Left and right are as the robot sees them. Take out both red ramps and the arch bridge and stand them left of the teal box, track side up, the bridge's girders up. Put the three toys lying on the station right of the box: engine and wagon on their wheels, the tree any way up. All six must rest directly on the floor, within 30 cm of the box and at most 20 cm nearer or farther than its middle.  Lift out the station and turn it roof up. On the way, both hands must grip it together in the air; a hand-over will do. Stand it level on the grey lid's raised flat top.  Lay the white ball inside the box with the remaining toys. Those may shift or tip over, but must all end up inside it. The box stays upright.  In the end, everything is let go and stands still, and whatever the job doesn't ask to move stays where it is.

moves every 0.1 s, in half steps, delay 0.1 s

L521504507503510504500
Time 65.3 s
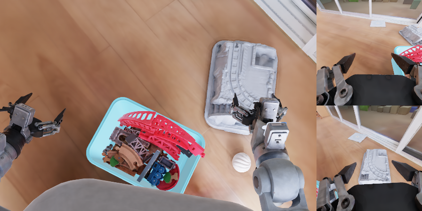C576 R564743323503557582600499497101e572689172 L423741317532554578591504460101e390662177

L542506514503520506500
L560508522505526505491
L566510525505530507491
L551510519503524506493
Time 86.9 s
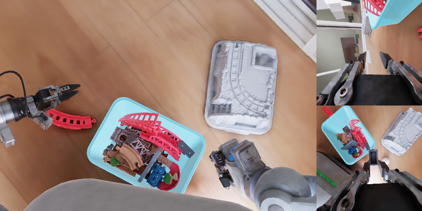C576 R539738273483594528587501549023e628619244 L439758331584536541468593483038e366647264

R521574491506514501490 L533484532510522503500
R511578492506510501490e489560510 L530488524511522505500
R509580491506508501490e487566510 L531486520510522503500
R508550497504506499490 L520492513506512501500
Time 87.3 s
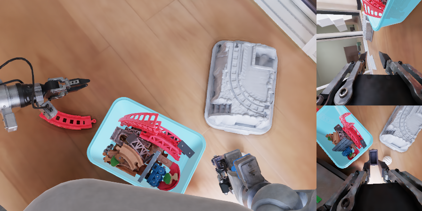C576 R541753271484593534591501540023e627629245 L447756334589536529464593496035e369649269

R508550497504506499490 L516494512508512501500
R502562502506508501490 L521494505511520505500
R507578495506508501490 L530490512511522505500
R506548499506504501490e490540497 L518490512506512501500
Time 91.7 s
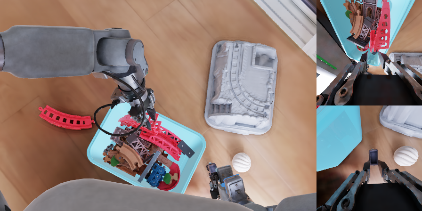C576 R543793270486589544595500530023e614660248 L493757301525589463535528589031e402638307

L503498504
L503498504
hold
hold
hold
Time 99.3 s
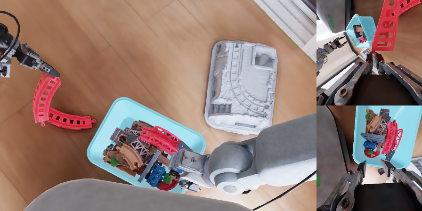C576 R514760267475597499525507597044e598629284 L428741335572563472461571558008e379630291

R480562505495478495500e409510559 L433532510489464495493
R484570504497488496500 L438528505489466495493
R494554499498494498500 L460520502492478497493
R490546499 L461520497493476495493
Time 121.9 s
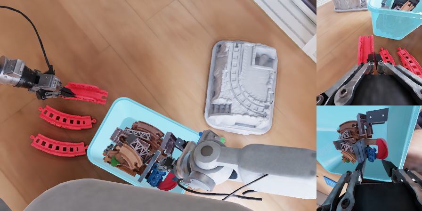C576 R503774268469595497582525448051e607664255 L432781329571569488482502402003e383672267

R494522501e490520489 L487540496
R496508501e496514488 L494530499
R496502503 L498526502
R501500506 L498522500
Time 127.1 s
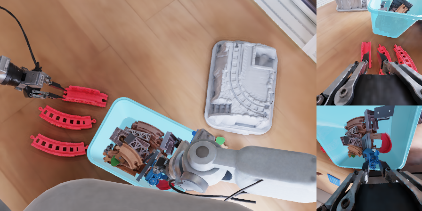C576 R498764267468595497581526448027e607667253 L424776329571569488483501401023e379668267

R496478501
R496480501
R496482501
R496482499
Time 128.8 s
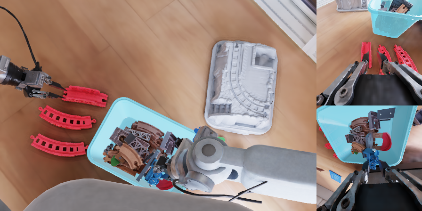C576 R499756268466594497583529452027e610663251 L424775330571569488483501401023e379667267

R546466536516472514490
R554466541516472516490
R556468538516470516490
R566486527512472510490
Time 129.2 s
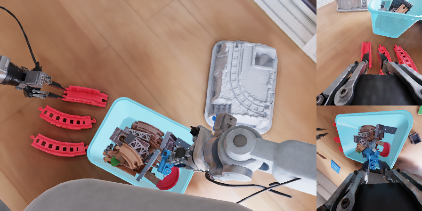C576 R509748276454589499586545477027e621651243 L424775330571569488483501401023e379667267

R575500516507476505490
R570506510505482503490e521470463
R568516498502484500490e516476469
R569524490500486498490
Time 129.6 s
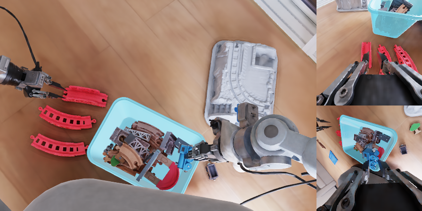C576 R520748277451587495587548492027e626643237 L424775330571569488483501401023e379667267

R573530486497486496490
R549522491497492496490
R547524487497494496490
R553530478495492497490e504480501
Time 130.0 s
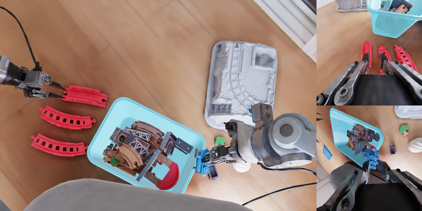C576 R531752275453588490588547499027e628640234 L424775330571569488483501401023e379667267

R569540472493492493490e505476503
R548528483495494495490
R546528481495496493490
R553534474495494493490
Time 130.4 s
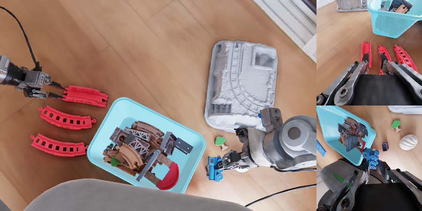C576 R542758271457589484590544503027e629637234 L424775330571569488483501401023e379667267

R562542469493492491490
R546530479495496493490
R542528480495496495490
R549534473495494493490e497486523
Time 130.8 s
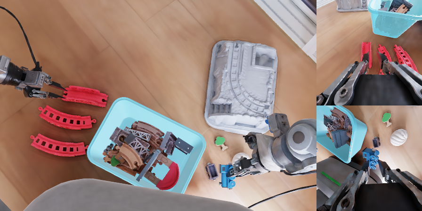C576 R550764266461590480591541505027e629634236 L424775330571569488483501401023e379667267

R562542469493492491490
R542528482495494495490
R544530480495496493490
R549534473495494493490e492492527
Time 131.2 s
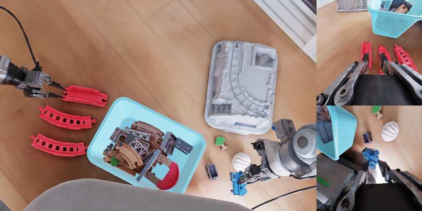C576 R559770262466591475593537507027e628633240 L424775330571569488483501401023e379667267

R560540467493492491490e490494532
R546528481495494493490
R542532482495496495490
R547542475495494493490
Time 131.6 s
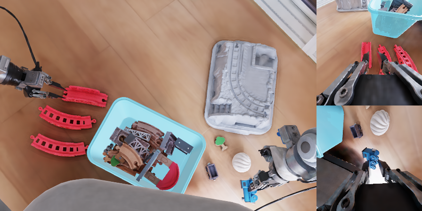C576 R569777257471591470594533511027e626633245 L424775330571569488483501401023e379667267

R554546468493494491490e482504543
R539554476495496495490e474512556
R533564489497496494490
R523564491
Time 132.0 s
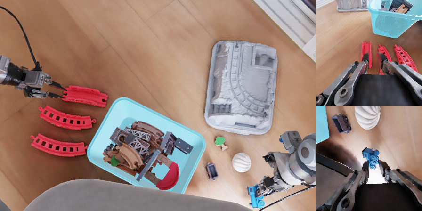C576 R575785253475591466595530512027e623635252 L424775330571569488483501401023e379667267

R511560494
R508546497e469524539
R504534501e471514540
R510516499
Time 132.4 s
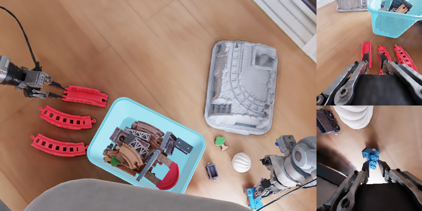C576 R576796252476591466595530512027e618642258 L424775330571569488483501401023e379667267

R510506499
R502502498500500500528
R498500498500500500528
R498500498500500500524
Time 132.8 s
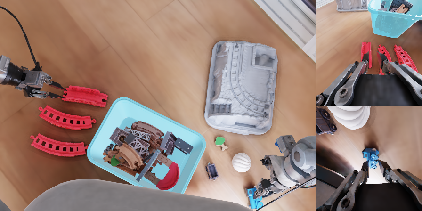C576 R577797252477591466595529513046e616642260 L424775330571569488483501401023e379667267

R498500498500500500508e492496515
R507484505e498478514
R514468512502500500500
R511472508513502494500
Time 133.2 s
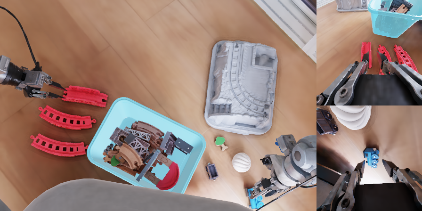C576 R577795253476591466595529512054e616640261 L424775330571569488483501401023e379667267

R505484495523504489500
R489490481525504488500e524478468
R487492482526504486500e520488469
R485492482526504482500
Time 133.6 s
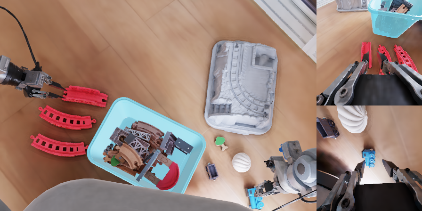C576 R579792254485597483597518514054e621635256 L424775330571569488483501401023e379667267

R485494480521502479500
R479496481517500475500
R478498485514500472500
R474498490510500470500
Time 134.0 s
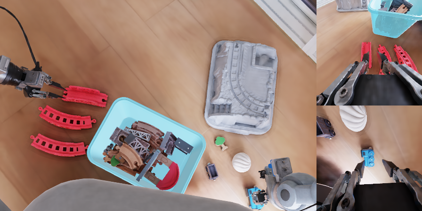C576 R578791252506600500599494513054e620639255 L424775330571569488483501401023e379667267

R477500491506500471500
R479502495504498469500
R481502495504498469500
R481502497503500475500e458558518
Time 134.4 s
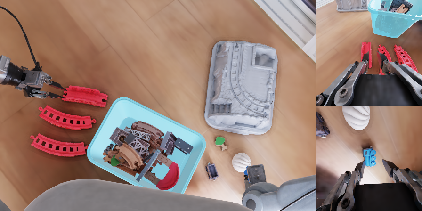C576 R575791251530595504595470513054e612650262 L424775330571569488483501401023e379667267

R490504497503500481500e469546507
R496504501503500490500
R496502501
hold
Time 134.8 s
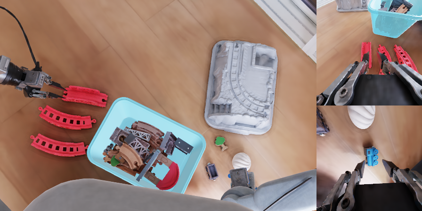C576 R574791251537593505592462513054e606657264 L424775330571569488483501401023e379667267

hold
hold
R504514501 L518484495491496493500
R510528501 L535470491482494488500
R512534500 L547460491478492485500
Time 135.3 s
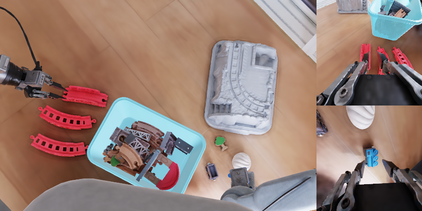C576 R575794251538593505592462512054e606658264 L428772328574565485485495401023e380668267

R512532502 L553454490475490483500
R508522503 L535470493484494488500
R504510501500500500460 L539470490482494486500
R498502500500500502460 L549460487473490484500e506498513
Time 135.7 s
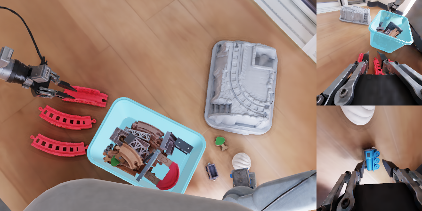C576 R577798251538592505592462512048e605660263 L436765326581556481489483402023e381669268

R496502501498500502460 L535472493482494488500e500490514
R498502500498500502460 L531474488482496490500
R498502500500500500460 L542462486474492486500
L531476488482494488500
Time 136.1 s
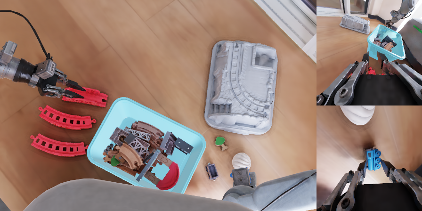C576 R577798251538592505592462512043e605660263 L444758325587544479493469405023e382668270

L535478487482496488500
L544462486475492483500
R494488501499500506490 L548460479469492484500
R492474499499500510490 L549460477469492482500
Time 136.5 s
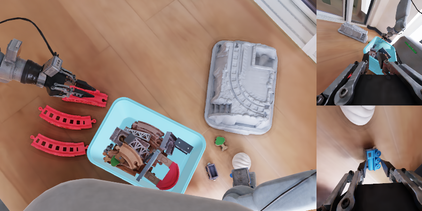C576 R576798251537593505592463512043e606659263 L453750323593530479494455411023e382666273

R490474499497500521490 L551458479469492482500
R483482494494498531490e559446459 L551460477469494482500
R488482498495500535490e562442451 L553456478469492480500
R483482496495502535490 L555458476469492482500
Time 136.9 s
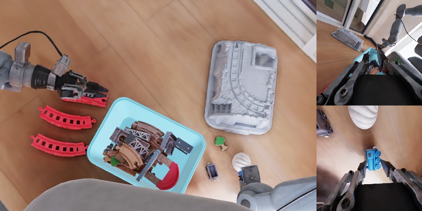C576 R572794251517599502598483513043e614650258 L465739320598510482493435424023e381664274

R492488501499500520490 L534476481482494490500
R495492497497500519490 L535476479483494492500
R483490494494500529490 L546464483474490490500
R498492500497500519490 L541472478480494489500
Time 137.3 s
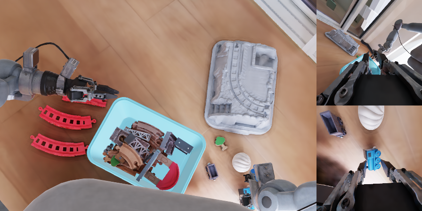C576 R569792251500600500599500513043e620643252 L472734317599502487493426433023e379663272

R500496502499500518490 L541474474481494493505
R488496498498500527490e520482467 L549470475473488498505
R504498497497500521490 L548470471477492497500
R498500500497500521490 L551476460480494503500
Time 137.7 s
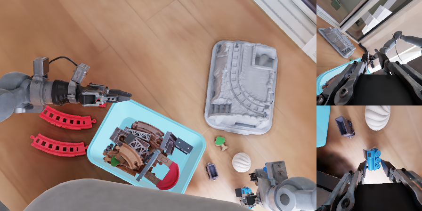C576 R566791250483598498598518513043e624638247 L481729314600497494494417445027e376662268

R488500502496500527490 L555480460477490511500
R500502502497502521490 L543480460483494508500
R502506502497502523490 L538488456488498516500
R490506497494500531490 L535504459488496530500
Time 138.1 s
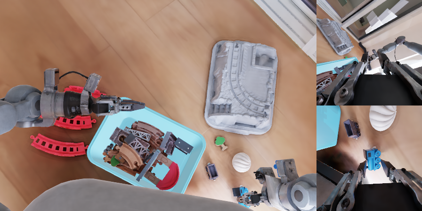C576 R563791251465593496593536512043e625638245 L489727308600505501505410456027e370656264

R494512499495500533490 L529506451492500531500
R492516501497500533490e488540500 L527508452495504533500
R494518501497500533490e484550500 L519514461499504535500
R494518501495500533490 L513512466501504532500
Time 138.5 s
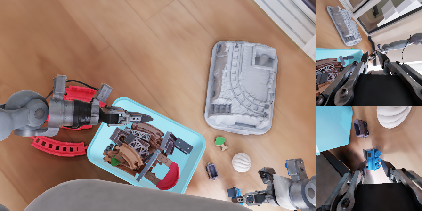C576 R558792250441581492580559510043e623644245 L494731300595531501529413461027e365648261

R498520502498500527490 L509518466501506534500
R501520504499500520490 L508518471503506534500
R504522499497500510490 L506518473505506534500e499502496
R505526503 L504520473503506534500e504510501
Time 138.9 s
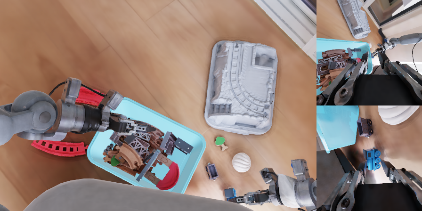C576 R556794250427568490567574509043e619654247 L494737295583555500550424459027e364645261

R504514501 L506520473503508534500
R500504500 L508520473505508534500
L507522475505508534500
L506522471503508534500
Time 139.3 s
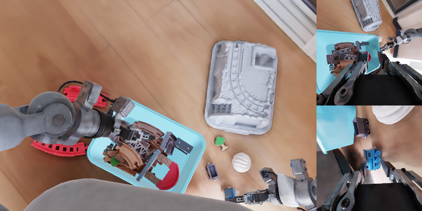C576 R557797250427567490567574509043e617656247 L493744290565576498567442455027e366649263

L505524475505506534500
L506524473505508534500
L504526469503508534500e552538555
L504526473503508534500e562536564
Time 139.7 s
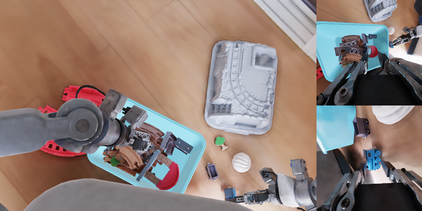C576 R557797250427567490567574509043e617656247 L492750285543590498578462450027e374657270

L501530476505508534500
L503534475505506534500
L500538474503506532500
L501534480502506526500e574520554
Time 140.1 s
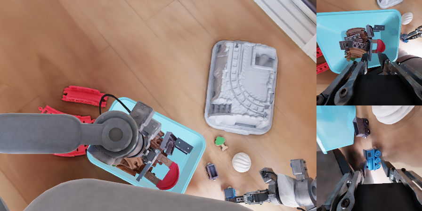C576 R557797250427567490567574509043e617657247 L491756280518598500583485446027e388666281

L498530486503502522500e564502555
L498518498504502514500
L500518498501502506500
L498518502e516486524
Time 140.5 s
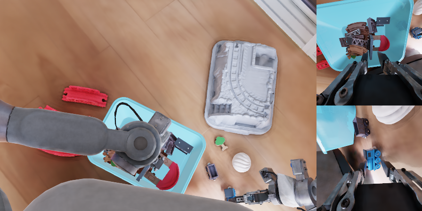C576 R557797250427567490567574509043e617657247 L491762277506600501583496444027e399668289

L500518500e518482528
L498516502501502504500
L500516500
L502516500
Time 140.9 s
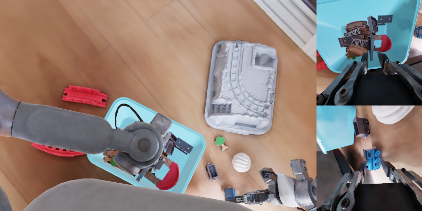C576 R557797250427567490567574509043e617657247 L491765277504600501583497444027e402666292

L500514498e515490518
L499510496e515490518
L499502504
hold
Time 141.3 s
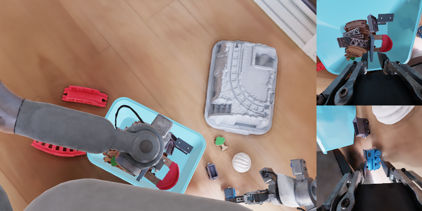C576 R557797250427567490567574509043e617657247 L491767277504600501583497444027e403665294

hold
hold
R500498500500500502514 L502516502502502502500
R498496500500500502511 L502532502504502499500
R496496501500500500509 L502542498506502499500
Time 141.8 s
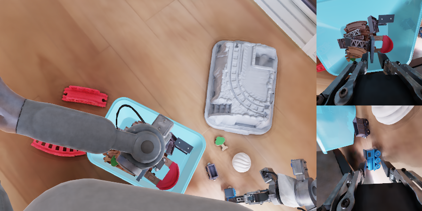C576 R557797250427567490567574509047e617657247 L491768278504600502582498443027e404666294

R492492499 L497544494
R492492497 L499542494504502499500
R495494497 L498540500
R510494499 L497526494500500500473
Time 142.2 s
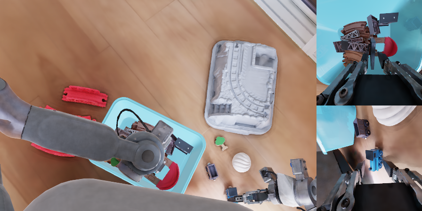C576 R556797251427568491567573509052e617656247 L492777278505600506581500442027e406669293

R522490499 L500510498500500500473
R533488501 L500502498500500500483
R533486501 L499502496500500500490
R521464505 L499502496500500500490
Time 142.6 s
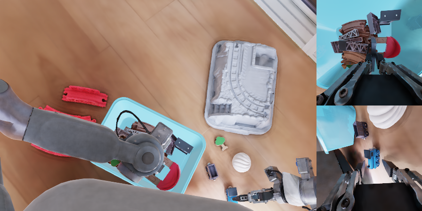C576 R561795251427568491567574509052e618654246 L492778278505600506581500442011e406670292

R513444506 L499502496500500500490
R501428510 L500490498
R493422507 L500480498
R489424508e531444461 L500474498
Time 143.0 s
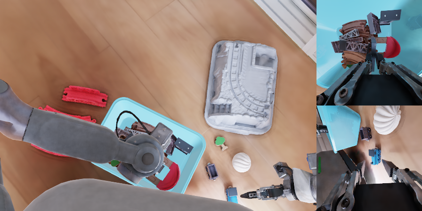C576 R564785254428568491568573509052e623645244 L491777278505600507581500442011e406670292

R489430508e528452458 L502460500
R488432514 L502448502
R489456510 L504434501
R490480501 L503426504
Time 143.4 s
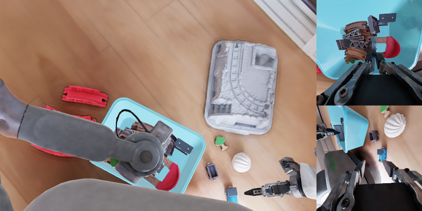C576 R564772256427568491567573509052e628635237 L491768277504600506582500442011e404666294

R493494495 L505426505
R497496496 L505428505e498460527
R497496496 L505432503e502458530
R497496496 L501442506
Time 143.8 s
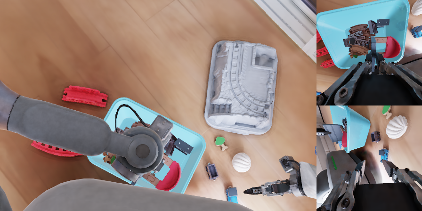C576 R563772256427568491567573509052e628635237 L491754277505600506582500442011e403661297

R497496496 L501454504
R497498496 L503470504
L503474504e512460529
L500476502e515452534
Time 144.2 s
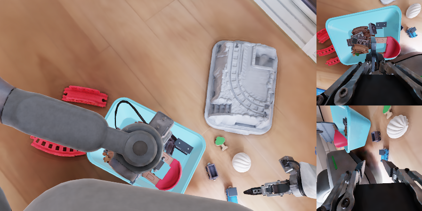C576 R563771256427567491567574509052e628634237 L491748277505600505582499443011e403656300

L501476508
L500480502
L500482502e511468521
L503482504e514458524
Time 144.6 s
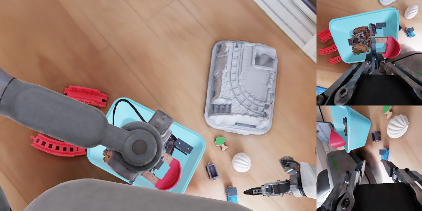C576 R563771256427567491567574509052e628634237 L491744277505600506582499442011e405650304

L501482506
L500484502
L500490502
L502494502e508482511
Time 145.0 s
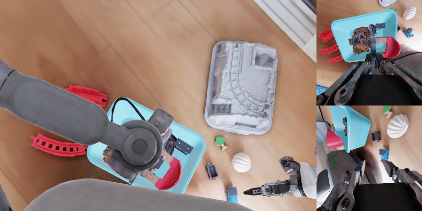C576 R563771256427567490567574509052e628634237 L491741277505600506581500442011e406645307

L502498502e507482509
L500498502
hold
hold
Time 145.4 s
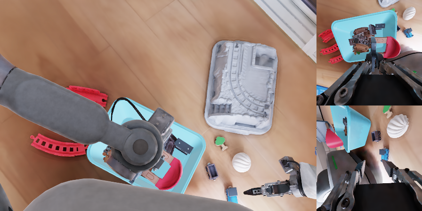C576 R563771255427567490567574509052e628634237 L491741278505600506581500442011e405643307

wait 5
R487486520500498502505 L503490508497494494490
R475470536500498502505 L504478514494488489490
R463460554503496504512 L505472520494486485490
R460458558503496504509 L505470520492486485490e449466481
R462460558503496504506 L505472520492486485490e451468479
